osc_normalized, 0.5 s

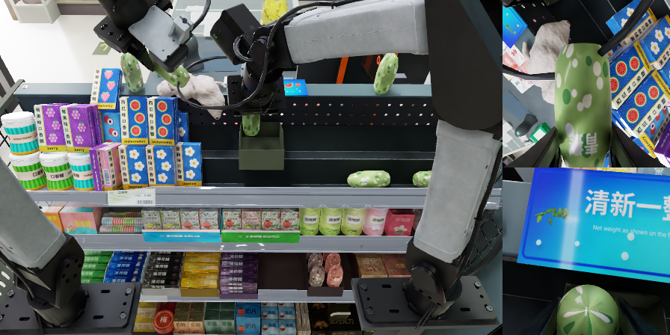R 351 -14 134, 56 9 -82, 11 -99 -3, 35. L 305 144 273, 34 -16 -92, -68 63 -37, 34. Camera -232 2 566, 69 -2 -72, -2 -100 1

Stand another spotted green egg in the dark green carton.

[-0.008, -0.007, -0.015, -0.011, 0.013, -0.002, -0.02, 0.000, 0.000, 0.000, 0.000, 0.000, 0.000, 0.40]
